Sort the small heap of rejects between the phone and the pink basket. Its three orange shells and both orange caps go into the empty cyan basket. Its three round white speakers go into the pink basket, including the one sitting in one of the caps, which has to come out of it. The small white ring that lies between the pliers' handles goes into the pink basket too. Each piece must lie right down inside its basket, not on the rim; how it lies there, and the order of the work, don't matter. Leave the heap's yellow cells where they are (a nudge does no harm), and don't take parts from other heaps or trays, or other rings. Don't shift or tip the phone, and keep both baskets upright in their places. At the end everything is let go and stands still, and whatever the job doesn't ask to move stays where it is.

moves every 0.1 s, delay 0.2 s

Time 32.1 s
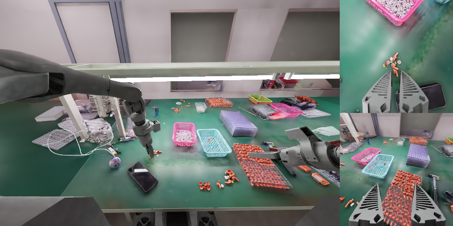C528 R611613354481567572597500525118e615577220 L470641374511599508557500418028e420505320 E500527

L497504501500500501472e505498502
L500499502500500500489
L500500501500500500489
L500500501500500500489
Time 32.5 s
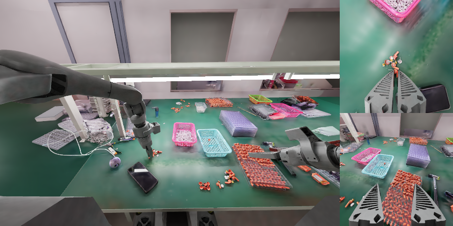C528 R611613354481567572597500525118e615577220 L469643374510599508557501418012e421505321 E500527

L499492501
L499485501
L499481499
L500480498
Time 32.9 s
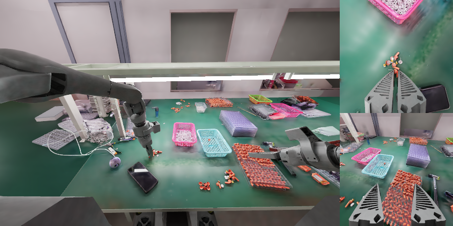C528 R611613354481567572597500525118e615577220 L469640375510599509557501418012e421504320 E500527

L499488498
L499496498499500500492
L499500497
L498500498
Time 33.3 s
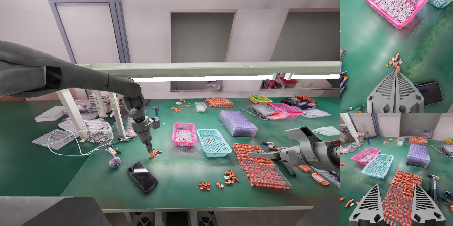C528 R611613354481567572597500525118e615577220 L470635375511599508557501418000e420501319 E500527

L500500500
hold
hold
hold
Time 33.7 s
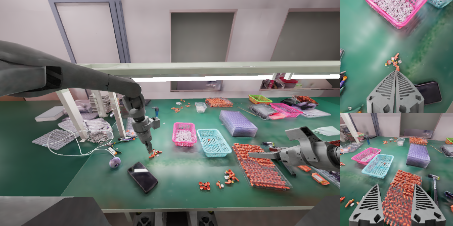C528 R611613354481567572597500525118e615577220 L470635375510599508557501418000e420501319 E500527

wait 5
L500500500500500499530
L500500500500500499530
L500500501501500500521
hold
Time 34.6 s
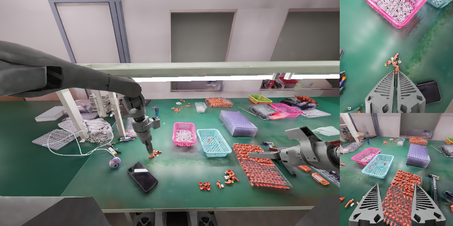C528 R611613354481567572597500525118e615577220 L469635375511599507558500418026e421501319 E500527

hold
hold
hold
hold
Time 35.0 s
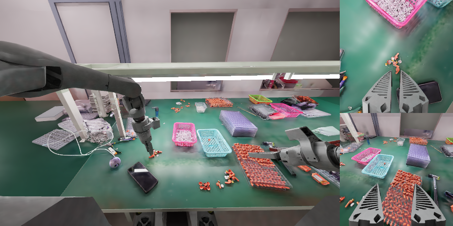C528 R611613354481567572597500525118e615577220 L470635375511599508558501418028e421501319 E500527

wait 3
L501504500500505500500
L503509500500511500500
L503512498499513501500
L504511497499512501500
L502510498500507500500
L500510499
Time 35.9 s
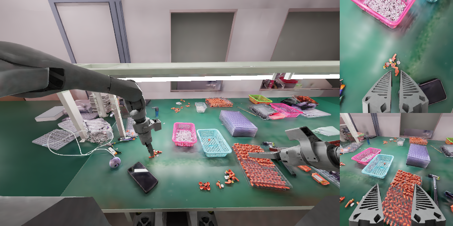C528 R611613354481567572597500525118e615577220 L471638375511599506544500410028e422502320 E500527

L497511499
L496511500
L496507501
L497504501
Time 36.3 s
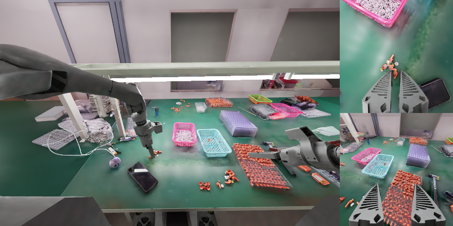C528 R611613354481567572597500525118e615577220 L472642374513599506542500409028e423503321 E500527

L496502502
L496502502
L496501502
L496501501
L498501501
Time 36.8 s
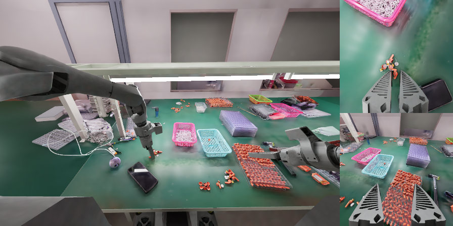C528 R611613354481567572597500525118e615577220 L472642374512599506542500409028e423504321 E500527

hold
hold
hold
hold
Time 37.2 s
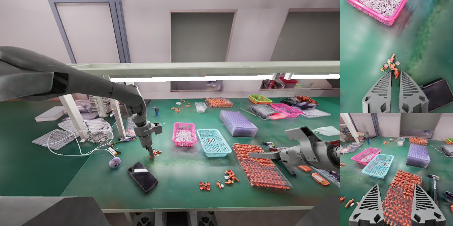C528 R611613354481567572597500525118e615577220 L471643375512599506542501409028e423504321 E500527

L500500499500500500472
L500500499500500500472
L500500499500500500488
L500500500500500500488
L500500500500500500488
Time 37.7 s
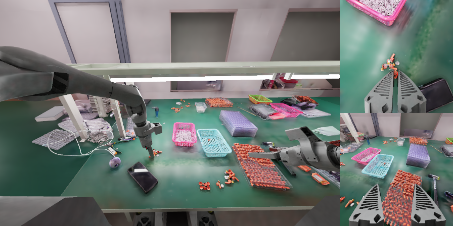C528 R611613354481567572597500525118e615577220 L471643375512599506542501409013e423504321 E500527

L500493500
L500485500
L500480500
L501479499
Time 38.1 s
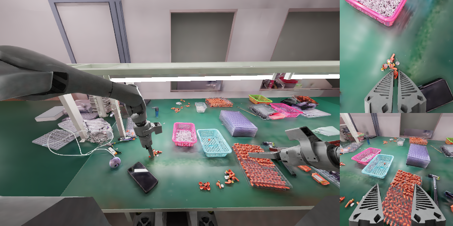C528 R611613354481567572597500525118e615577220 L471641375512599506542501409013e422502321 E500527

L501486499
L501493499
L501498498
L502498498
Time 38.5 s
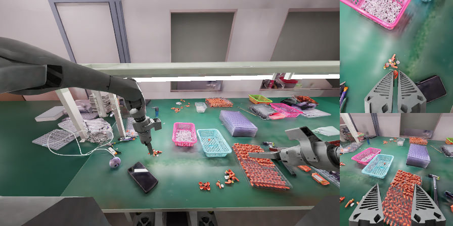C528 R611613354481567572597500525118e615577220 L471636375512599507542501409013e422500319 E500527

L502498498
L501499499
hold
hold
hold
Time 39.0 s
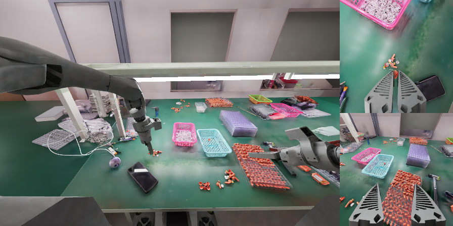C528 R611613354481567572597500525118e615577220 L471635375512599506542501409013e421499319 E500527

L511490503501497497490
L520479506503495494490
L535472513506492491490
L548469515507489489490
L557480517507491490490
L561491518506493491490
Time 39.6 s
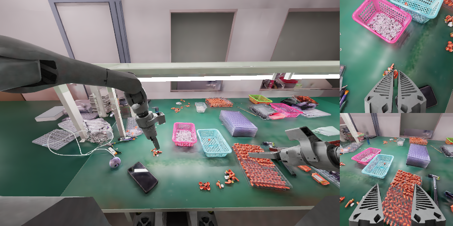C528 R611613354481567572597500525118e615577220 L486624378523596514552500415013e420498318 E500527

L567498519506493492490e521521516
L568500520506493493490e526525517
L567506515504493493490
L568505516505494493490
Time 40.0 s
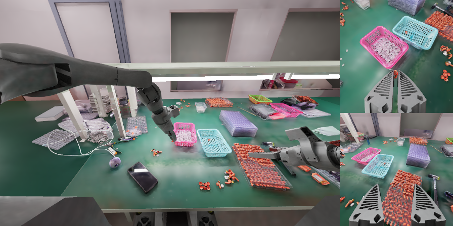C528 R611613354481567572597500525118e615577220 L512620386532591526561501420013e427503322 E500527

L570502518506494493490
L571500518506493493490
L571502519506493493490e543529508
L570504518506494493490e546532505
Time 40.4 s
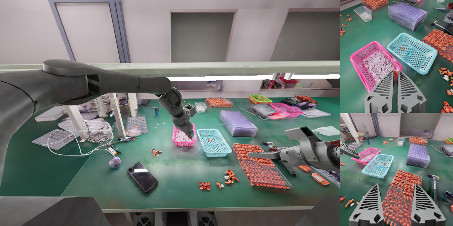C528 R611613354481567572597500525118e615577220 L539620394538586536568501427013e441511327 E500527

L558527518504495496490
L551541520503496497490
L534542515502498498490
L521537510
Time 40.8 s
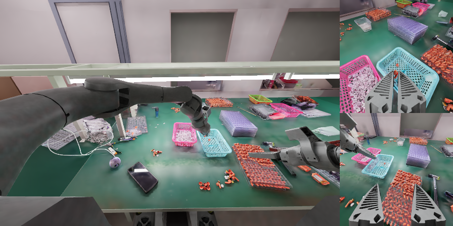C528 R611613354481567572597500525118e615577220 L564629403541580544573500432013e461522327 E500527

L508521507501500500514
L503507503501500500514
L500501503501500500512
L499501503
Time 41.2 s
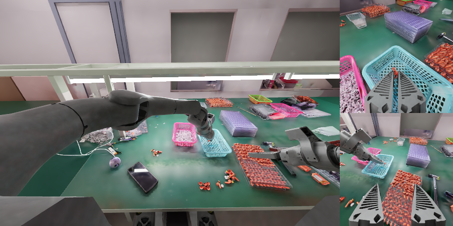C528 R611613354481567572597500525118e615577220 L567636404541580544573500432023e470528325 E500527

L498501503
L498501503
L499501502
hold
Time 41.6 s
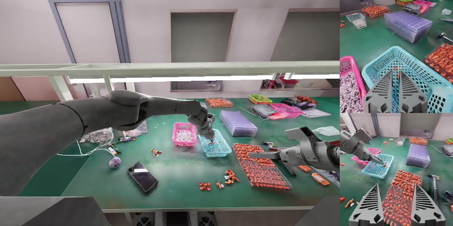C528 R611613354481567572597500525118e615577220 L567636405541579545573500432024e470528325 E500527

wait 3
L495487496
L491473491
L474461485497503502500
L457458480495506505500
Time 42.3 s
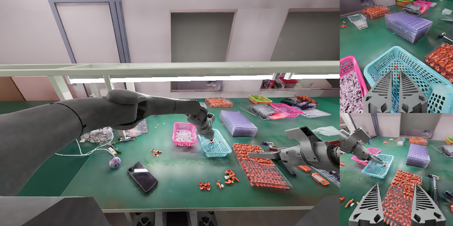C528 R611613354481567572597500525118e615577220 L566632403541579545573501432024e465524326 E500527

L439471485493510509500
L430487487491514511500
L424497488490515514500e478477498
L425498488490514514500e486480497
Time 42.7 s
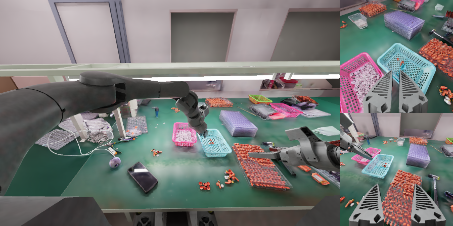C528 R611613354481567572597500525118e615577220 L546622395538587531563500422024e452513328 E500527

L426502485490514514500
L427500487492514515500
L430497487493514515500
L431498486494515514500
